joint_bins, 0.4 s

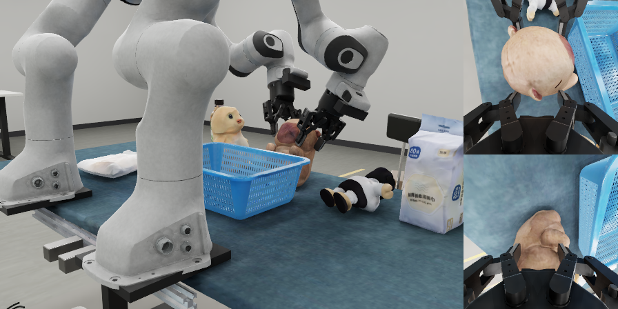R joints -6 22 7 -118 31 126 43, 543 -151 119, -16 46 -87, -92 24 30, 59. L joints -7 37 -14 -93 -20 115 46, 573 -37 127, -33 -35 -88, -94 21 27, 59. Camera -433 -838 342, 69 70 -21, 71 -70 0

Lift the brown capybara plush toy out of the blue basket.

119 112 129 110 132 125 92 177 134 106 129 95 114 138 124 178
